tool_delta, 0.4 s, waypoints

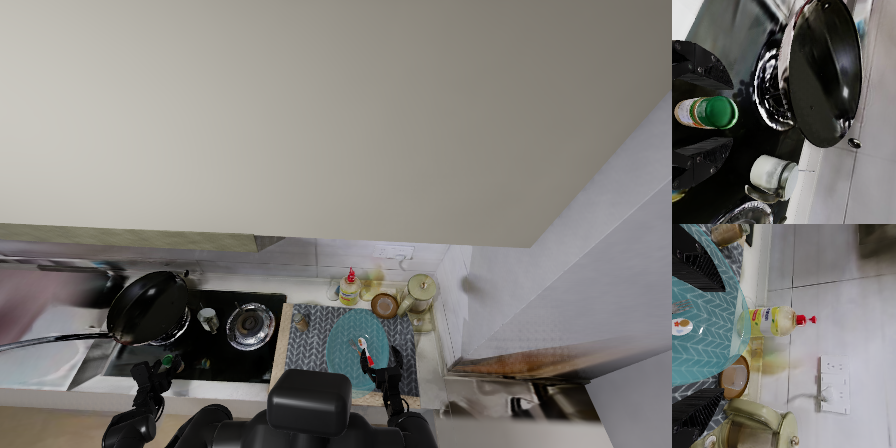R 202 1211 408, -12 27 96, 99 2 12, 105. L -644 1303 373, -20 57 80, 95 -8 29, 60. Camera 1411, 2 76 65, 100 -3 0

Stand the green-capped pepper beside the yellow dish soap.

L500500502500500501440
